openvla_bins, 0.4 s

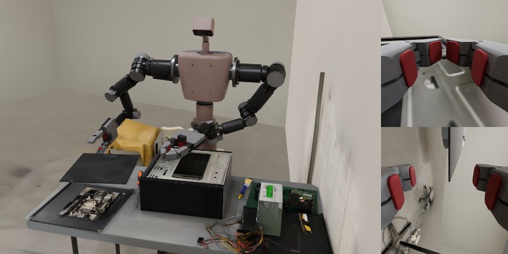R -590 141 2264, -33 55 -77, -8 -83 -56, 106. L -124 142 1773, -54 38 -75, -84 -19 51, 8. Camera 912, 0 -94 -34

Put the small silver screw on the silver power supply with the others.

128 128 128 128 128 128 255 130 115 122 128 128 128 19
